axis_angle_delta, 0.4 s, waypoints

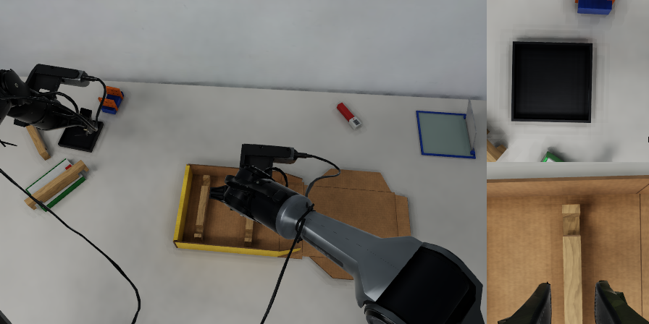R 314 -27 85, 34 -1 -94, -3 -100 0, 25. L 449 362 101, 34 -4 -94, -12 -99 0, 97. Camera 14 -31 821, 45 3 -89, 6 -100 0

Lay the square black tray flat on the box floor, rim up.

right gripper: 2.6
left position: 1.5 1.0 -1.6; rotation: -0.25 0.27 -0.93 0.7; gripper: 9.7
